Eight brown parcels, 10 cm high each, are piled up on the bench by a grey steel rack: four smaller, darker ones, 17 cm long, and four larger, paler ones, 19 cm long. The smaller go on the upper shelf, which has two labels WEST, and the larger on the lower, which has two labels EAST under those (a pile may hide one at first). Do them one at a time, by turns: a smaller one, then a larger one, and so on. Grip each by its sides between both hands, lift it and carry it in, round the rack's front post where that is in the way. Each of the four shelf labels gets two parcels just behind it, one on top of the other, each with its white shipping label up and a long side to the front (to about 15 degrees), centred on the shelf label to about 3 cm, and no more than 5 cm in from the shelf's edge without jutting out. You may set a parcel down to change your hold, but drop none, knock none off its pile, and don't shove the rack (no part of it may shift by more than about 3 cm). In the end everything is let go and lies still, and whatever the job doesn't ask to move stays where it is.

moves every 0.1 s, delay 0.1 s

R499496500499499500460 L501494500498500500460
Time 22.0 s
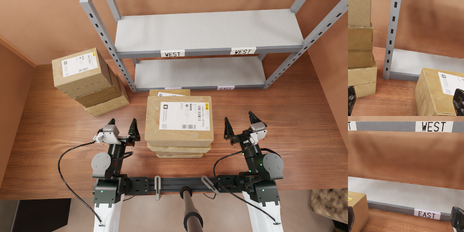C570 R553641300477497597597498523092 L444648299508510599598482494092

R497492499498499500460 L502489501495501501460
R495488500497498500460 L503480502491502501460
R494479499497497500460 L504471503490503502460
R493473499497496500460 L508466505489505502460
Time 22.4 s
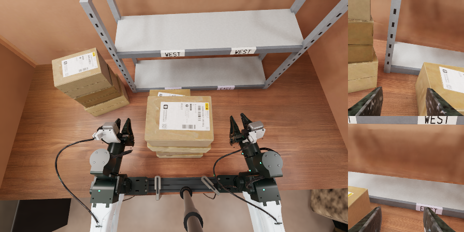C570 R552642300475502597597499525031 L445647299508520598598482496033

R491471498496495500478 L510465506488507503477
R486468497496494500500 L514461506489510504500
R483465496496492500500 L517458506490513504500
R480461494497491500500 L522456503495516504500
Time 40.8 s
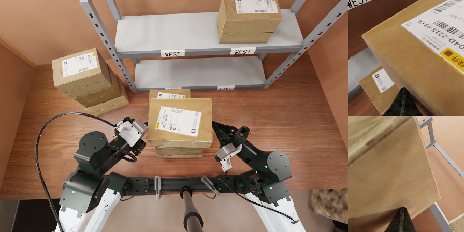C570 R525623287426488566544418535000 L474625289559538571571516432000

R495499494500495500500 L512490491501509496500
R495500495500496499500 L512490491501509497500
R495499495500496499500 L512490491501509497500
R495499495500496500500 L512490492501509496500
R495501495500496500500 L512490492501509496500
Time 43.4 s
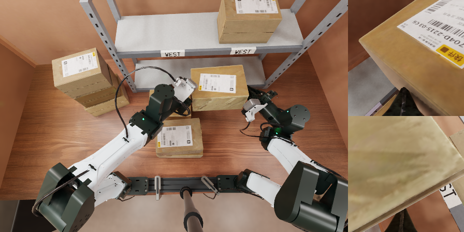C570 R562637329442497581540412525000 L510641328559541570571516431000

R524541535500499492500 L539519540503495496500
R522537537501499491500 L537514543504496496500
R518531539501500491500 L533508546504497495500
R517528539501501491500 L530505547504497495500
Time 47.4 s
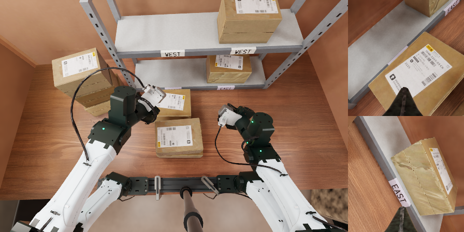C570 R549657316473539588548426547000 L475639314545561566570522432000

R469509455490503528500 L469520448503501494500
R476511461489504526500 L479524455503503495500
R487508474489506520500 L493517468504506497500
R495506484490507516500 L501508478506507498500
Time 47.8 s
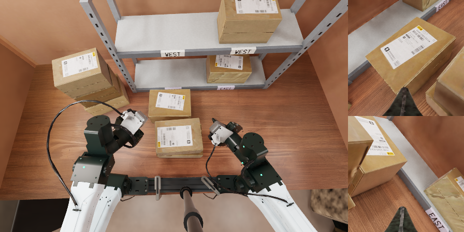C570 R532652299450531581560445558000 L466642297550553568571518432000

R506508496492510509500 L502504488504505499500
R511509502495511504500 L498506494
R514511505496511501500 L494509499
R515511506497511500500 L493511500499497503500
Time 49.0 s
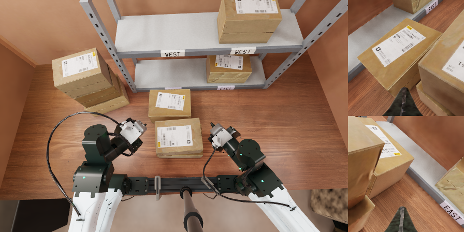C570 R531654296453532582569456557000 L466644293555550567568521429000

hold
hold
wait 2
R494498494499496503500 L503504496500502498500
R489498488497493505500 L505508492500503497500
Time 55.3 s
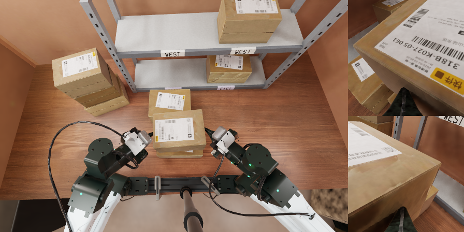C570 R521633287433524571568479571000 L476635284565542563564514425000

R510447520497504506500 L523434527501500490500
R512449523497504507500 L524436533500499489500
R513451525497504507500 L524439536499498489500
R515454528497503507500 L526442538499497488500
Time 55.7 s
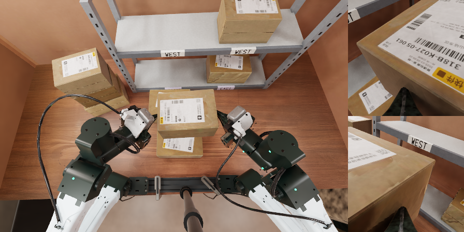C570 R528613295441519578577484562000 L483615294569535564565508425000

R516454530497503508500 L528444540499496488500
R517456532497502508500 L530445541499496488500
R518458532497501508500 L530446542499495487500
R519459534497500508500 L532448543499495487500
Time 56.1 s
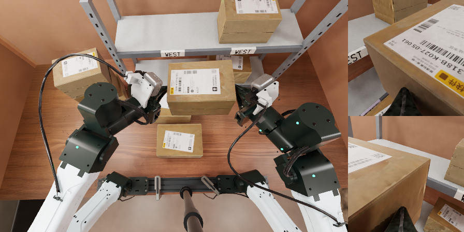C570 R537596308449515585584490553000 L492599309570530565568500427000

R520460536498500508500 L534449543499495486500
R521462539498499509500 L536450545499495485500
R522465541499498509500 L538453545499495485500
R523467543499498509500 L539459545498495484500
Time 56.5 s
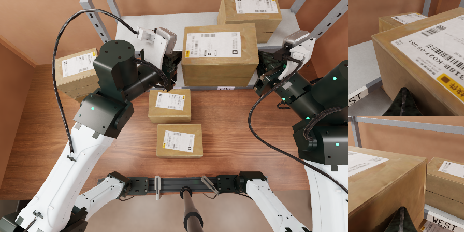C570 R547581323454512588588497547000 L503585327570522568571490431000

R524471545499497509500 L541462545498495484500
R522472542500496509500 L540470543498495484500
R522476541501496508500 L540474542498495484500
R520485540500495508500 L538482540497495484500
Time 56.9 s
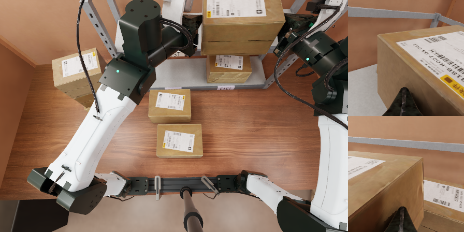C570 R559572341457508590590504543000 L515576344568513572573478435000

R519491539499495508500 L536485538498495484500
R518497538499495507500 L534490535498495484500
R517500537499495506500 L532493532498495485500
R516505535498495506500 L530498529499496485500
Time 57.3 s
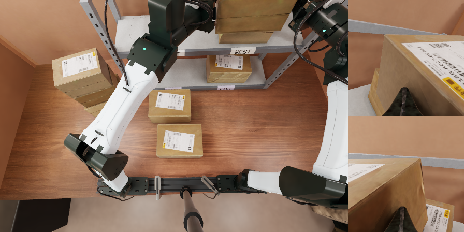C570 R569568356456504590590509543000 L524574360565505576573467440000

R515508533499495506500 L529500527499496485500
R513512530499496505500 L526504523499497487500
R512515528498496504500 L525506520499497487500
R509522524496496504500 L522514516498498489500
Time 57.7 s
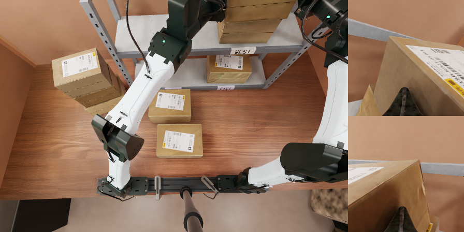C570 R576571368454501589588513545000 L531577371562498578570457443000

R507528521496497504500 L520521513497498491500
R503527514496497504500 L516521507497499493500
R501525509496497503500 L514523504497499494500
R499526505495498503500 L512524501496499496500
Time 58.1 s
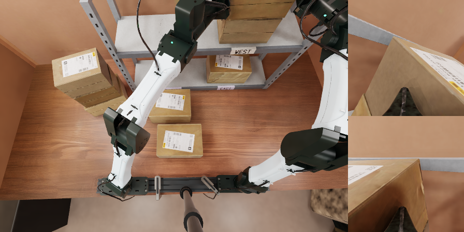C570 R579575374453500588587514547000 L534579376560490579566451443000

R498526504495498503500 L512525499495500497500
R511526506494504503500 L497519506495494498500
R524523507494509502500 L482512513496489498500
R529515501495511501500 L470500509498488499500
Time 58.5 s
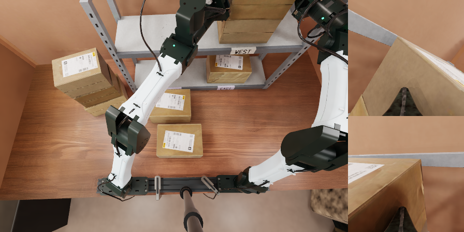C570 R580577375452499588587515547000 L535580377559486579564448443000

R534508496496512501500 L459487505501488499500
R533512491496513498500 L460488497503490502500
R529515487497515495500 L457484493506491505500
R525518481498516491500 L459491487508493510500
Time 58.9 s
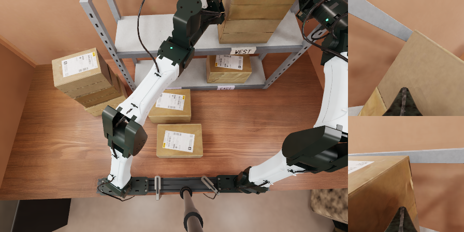C570 R584579373455500589588515544000 L530583377557489581566448446000

R525519478498517488500 L464502484509494515500
R527525473498518485500 L462515479511496520500
R530531469497519484500 L459522475513497524500
R528544464495517484500 L451531468516497529500
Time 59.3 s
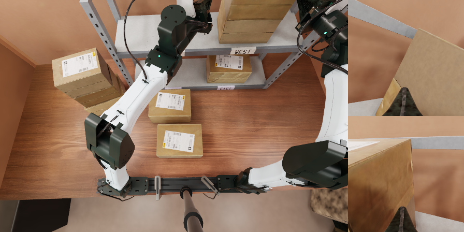C570 R585583366462505592592507537000 L521587371558490581573462443000

R525551461494514485500 L446535462520498533500
R511561462492509487500 L442542458522499535500
R499566464491505489500 L441548458522500536500
R483572469490500491500 L441555460521500535500
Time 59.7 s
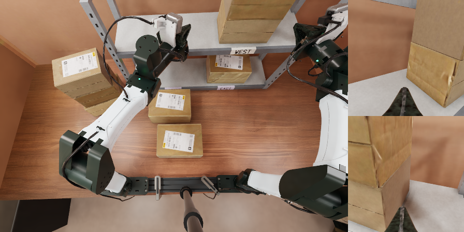C570 R587597353469514594595498532000 L505600358563494578578495437000

R473574472489496492500 L442558462521499534500
R461576475488492494500 L444561466519499532500
R456577476488489495500 L445563469517499532500
R453579478488488495500 L446568474515499530500
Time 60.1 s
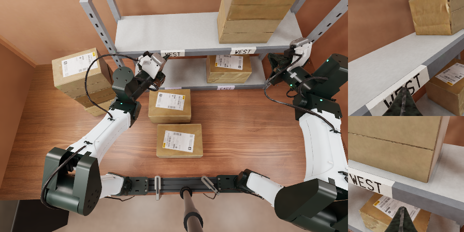C570 R574618344460525588591497541000 L487619346565501576572531438000

R451581479487487495500 L448571476513498530500
R450581479487486494500 L451571478512498529500
R450581479487486493500 L453574479510498528500
R451582479487486491500 L456574480509499528500
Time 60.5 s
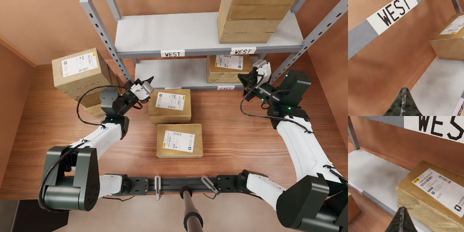C570 R555638338444534576581500559000 L470639339564507576559558445000

R453583478487487490500 L459572479509500528500
R461574479490490489500 L468562481510501526500
R470568481492492489500 L475555482509502523500
R479549488495495490500 L488538487509504519500
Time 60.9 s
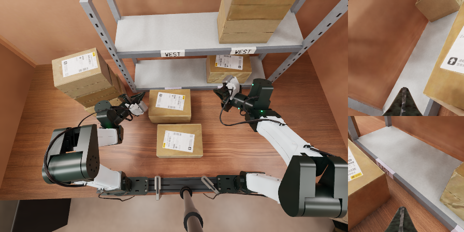C570 R535657333432542560566501575000 L459659334563515576541576451000

R486535493497497492500 L496525492509505515500
R496524496498500493500 L498513495507503510500
R505522497497502494500 L496509497503499506500
R509520497497504494500 L494506499501497504500
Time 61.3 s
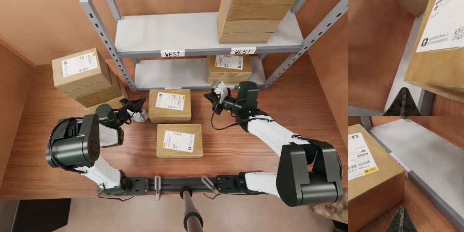C570 R528663331428544554560498580000 L459665331567517573527585455000

R510519498497504494500 L493506500500496503500
R510518498496505494500 L493506500499495502500
R510518498496505495500 L492506500499495502500
R509517497496504496500 L492506500499495501500
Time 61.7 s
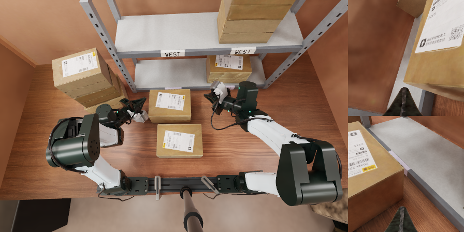C570 R528663332430545555560497580000 L459666331567517572525586456000

R507515496497503497500 L493505501499495501500
R505510497498502498500 L495504501498496500500
R503505499 L497503501
L498502500
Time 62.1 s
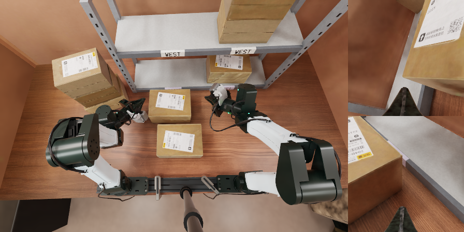C570 R529667331433549555562497578000 L458666331564518574526587457000

hold
hold
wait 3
R491503497500497500500 L501504499502502503500
R482506494501494500500 L501508497505504505500
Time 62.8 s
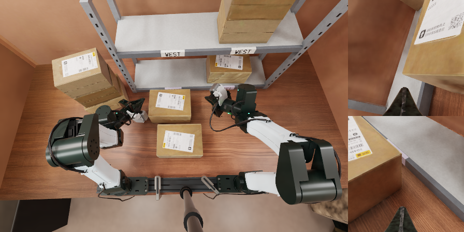C570 R529668330433549555562497578000 L457667331563518575526586457000

R473512491501491499500 L502516495507505508500
R466516488501489498500 L504519492508507509500
R469516489501489498500 L506519491507508509500
R474514490501491498500 L507516491507509509500
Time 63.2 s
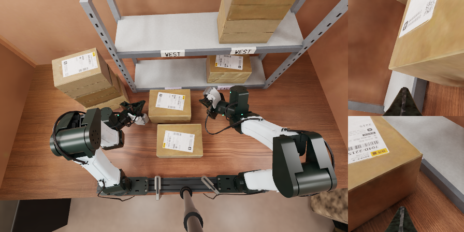C570 R522672328429550549555497583000 L457673330564520574519589460000

R479509494502493499500 L511510492508509508500
R480505495502495499500 L515507493508509507500
R481502497502497499500 L519503495506508505500
R480499499 L522500495504506503500
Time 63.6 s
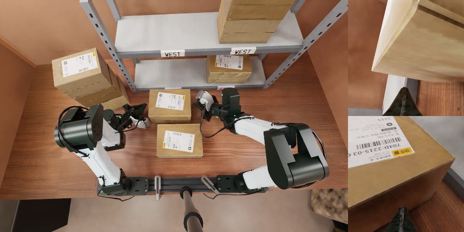C570 R516676326426550545549495587000 L458677329566521572511592463000

R476493494501495503500 L529496489503511500500
R472488489501490506500 L532496482502516498500
R473475489502491507500 L530486483502516497500
R474463489503492508500 L530476484503515496500
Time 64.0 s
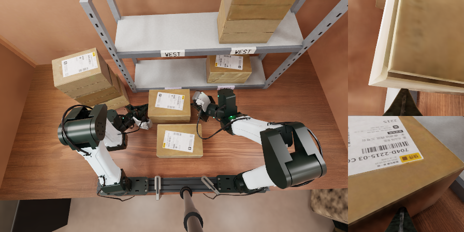C570 R513676326426551545548493587000 L461677328567521571508593465000

R475455491503495509500 L529468485503513495500
R476448494504496510500 L528462488504512494500
R482463496502498508500 L521473492502509495500
R488481497499499505500 L515486493500507496500
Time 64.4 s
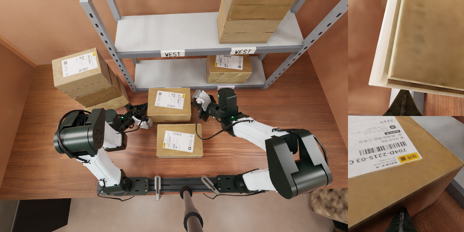C570 R513671326428550548552494585000 L461672328566520573510593465000

R487485497500497504500 L515492492500507497500
R486484497501496504500 L516491493501508497500
R486482498502495505500 L516490494502508497500
R485481498503495505500 L516490494503508498500
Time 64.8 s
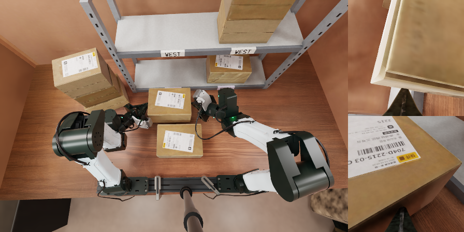C570 R514672325429552548554496584000 L461672327566520573512592463000

R485481498503495505500 L516490494503508498500
R485481498503495505500 L516490494503508498500
R485482498503495505500 L515491494502508498500
R486482498503495504500 L514493494502508499500
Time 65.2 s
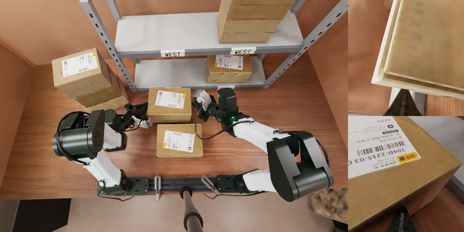C570 R514672325429552548555497584000 L462671327566519573513592464000

R489485498503496503500 L511493495502507499500
R492486499502496503500 L509493496502506499500
R492487499502496503500 L510493496502506499500
R491487499503496503500 L510493496502506499500
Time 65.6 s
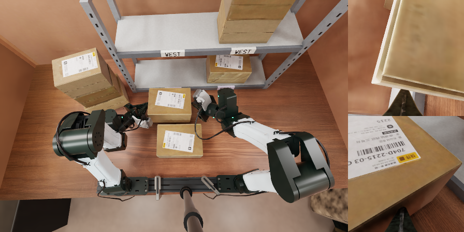C570 R514672325430553548555498583000 L462671327566519573513592464000

R491486500503496503500 L510493496502506499500
R491486500503496503500 L510493496502506499500
R491486500503496503500 L510493496502506499500
R491486500503496504500 L509493496502506499500
R491486500503496503500 L509494496502505499500
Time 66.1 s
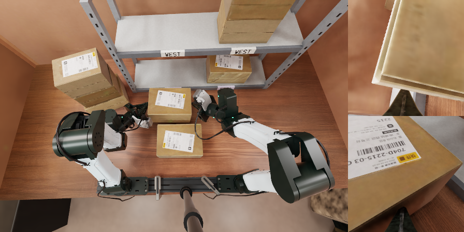C570 R514672325430553548556497583000 L462671328566519573513592464000

R491488499503496503500 L509496496502505499500
R491487500503496503500 L509496496501505499500
R491488499503496503500 L508497496501505499500
R491488499503495503500 L508498496500505500500
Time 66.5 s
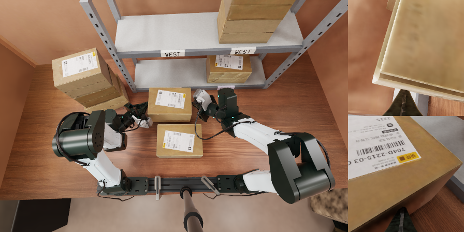C570 R514671325430553549556497583000 L462670328566518573513593465000

R491488499503495503500 L508498496500505500500
R490488499503495503500 L508497496501505500500
R491488499502496504500 L508497496502505500500
R490488499502495504500 L508497496502505500500
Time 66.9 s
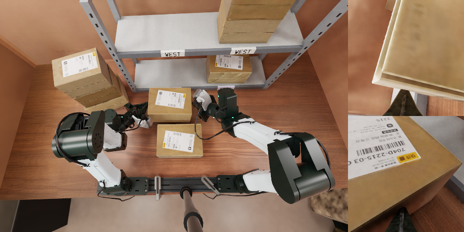C570 R514671325430553549556497583000 L462670328566519573513592464000

R491488499503495503500 L508497496502505500500
R490488499503495503500 L508497496502505500500
R490488499503495503500 L508497496502505500500
R495482502502500504500 L505491498501503499500
R499477505501504505500 L501484501502500497500
R499467514502509507500 L503473510503498496500
R498462522502513508500 L504468519502496495500
R498470532500517509500 L505475531501494495500
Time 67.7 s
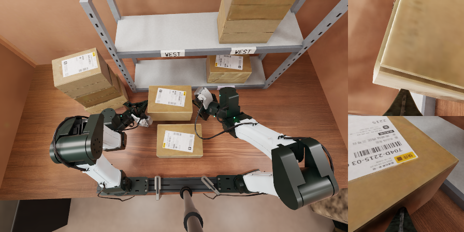C570 R514667327432550553561499579000 L463666329566516573516593466000

R498478537499518510500 L505482541500492496500
R498489544498519511500 L506492550499491498500
R497501549496520512500 L506498556499491500500
R497507551495519511500 L504501559500491502500
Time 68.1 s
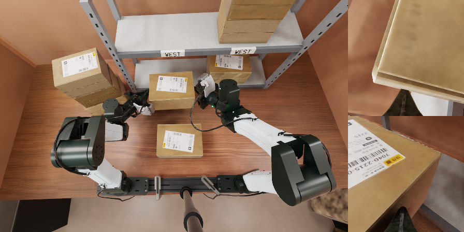C570 R516659341441542569577502564000 L465659341562514578521592467000

R497508550495518511500 L503502559500491504500
R496506549496515509500 L500502557501491507500
R494506547498514508500 L497502555503490510500
R492507544499511505500 L494505550504491512500
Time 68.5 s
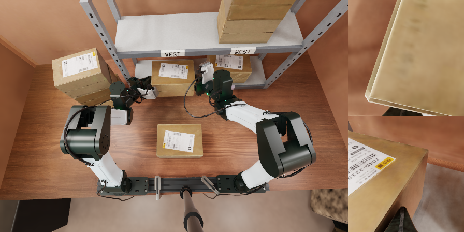C570 R517661358453540579588511547000 L466660358555517582521592466000

R490511541499509503500 L491509547504491514500
R489514535499506500500 L489514541503492514500
R489517529499505498500 L488516536503493514500
R491521520499504497500 L490519527503495512500
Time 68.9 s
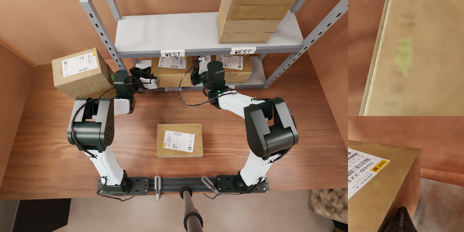C570 R516663371459538583591514538000 L464662371547522585513594468000

R493524514500503497500 L492520521504496511500
R495525508500502497500 L494520515503497509500
R496523505500501497500 L495518513503497508500
R510519507499505496500 L483511514503492507500
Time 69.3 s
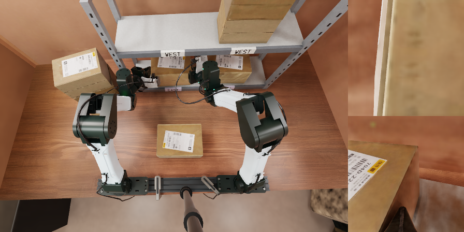C570 R515668375462539584593512536000 L463668375544526586506595469000

R523518510498510494500 L469509516502486507500
R532511506499511494500 L464503511501485507500
R541504502500512494500 L458497506501484507500
R540504499500512493500 L458495502499481509500
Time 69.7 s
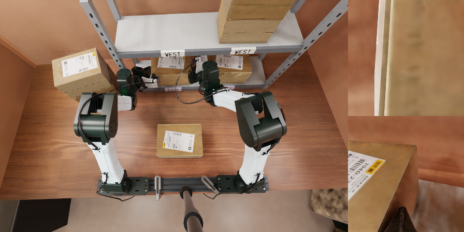C570 R515668375463538585593512535000 L462668375543525587504595470000

R538503495501512492500 L459494499498477511500
R535501493503512491500 L458491496498474514500
R535501491504512491500 L457493493498472517500
R536501488505513490500 L456493485496471520500
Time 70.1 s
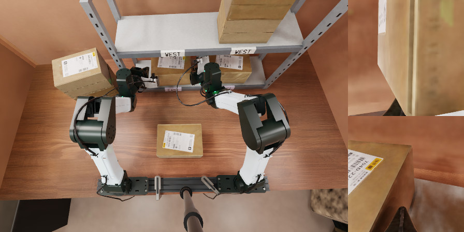C570 R517667373465537586594509534000 L460666373532531589500594467000

R536500485505513489500 L453492479494469522500
R534497480507512488500 L450487467493468524500
R534494477509512487500 L448483458492467525500
R529492474510511486500 L442481445491468521500
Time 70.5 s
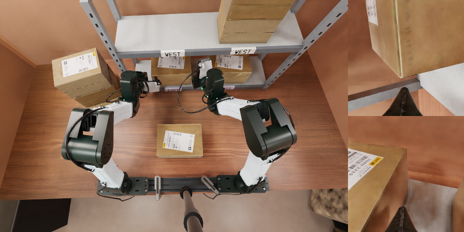C570 R520663367469530590595502532000 L457664362512544589491590457000

R524492472510510486500 L438479438492469516500
R510489474509507488500 L432479434494470506500
R499487478508504491500 L432480436497471497500
R491484485507503494500 L434484446499472491500
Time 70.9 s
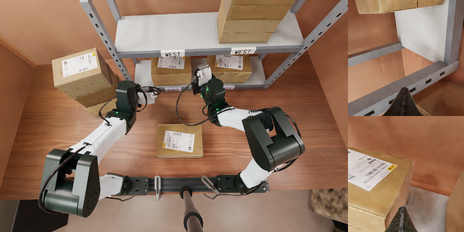C570 R517656358469520593594491533000 L448657341492555583491583445000

R489484491506502496500 L434488456501473488500
R492493494503503496500 L451491472502479488500
R493498496502502497500 L467494481502485489500
R503499501502505497500 L477499490500489494500
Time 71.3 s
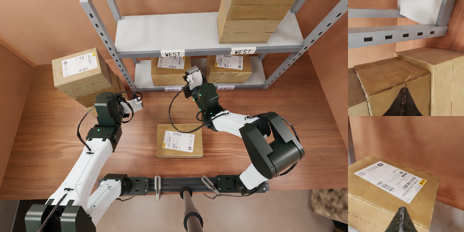C570 R506651352460515591590488542000 L436651328486554583513584447000

R513499506502507497500 L478504492498490498500
R519500509502509497500 L477507494497490501500
R520500510501510497500 L475506495498490503500
R520501510501510497500 L474506495498490504500
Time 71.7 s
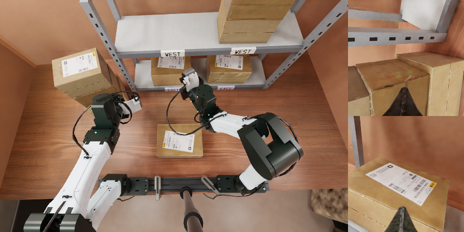C570 R503651351458514590589487544000 L437650326490554583518583448000

R520501510501510498500 L474506495498489504500
R519501509501509498500 L479505496498491504500
R515501507500507498500 L485503497498493504500
R511502505500505499500 L489503498498495503500
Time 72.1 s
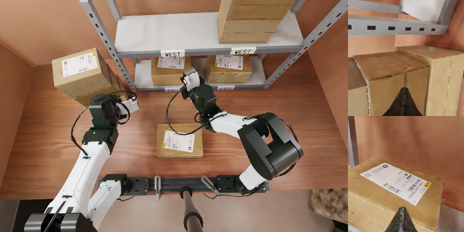C570 R505651352462514591591486540000 L433650326485555582520583448000

R506501503 L493502499499497502500
R503501501 L496502500
L499502500
L500502500
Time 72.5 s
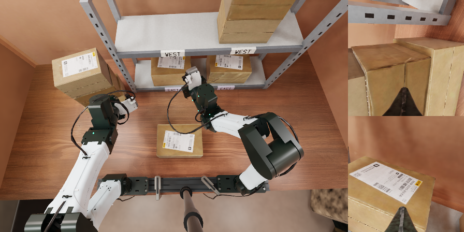C570 R507651353465514593592485536000 L431651325481555581521583448000

L501502500
L501502500
hold
hold
